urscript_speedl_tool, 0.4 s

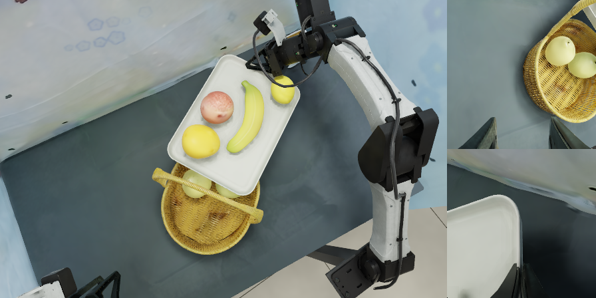R 69 695 390, -81 59 3, 39 51 77, 4. L -218 618 -98, 16 72 67, 86 -44 26, 40. Camera 841, 0 97 24, 100 0 0

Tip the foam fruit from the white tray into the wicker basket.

speedl(in_tool([-0.004, 0.001, -0.001, 0.00, 0.00, 0.00]), a=5) # right
rq_move(255) # right
speedl(in_tool([0.000, 0.000, 0.000, 0.00, 0.00, 0.00]), a=5) # left
rq_move(151) # left
